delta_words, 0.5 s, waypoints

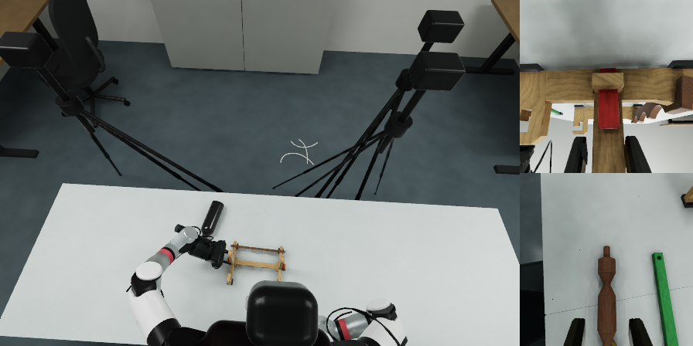R 34 1330 9, -69 71 17, 24 0 97, 37. L -128 1308 296, 57 82 -6, 11 0 99, 28. Camera 1395, 1 87 50, 100 -1 0

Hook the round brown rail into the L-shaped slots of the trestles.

R left 12 down 41 away 4 tipaway 0 open 1 L right 0 close 28
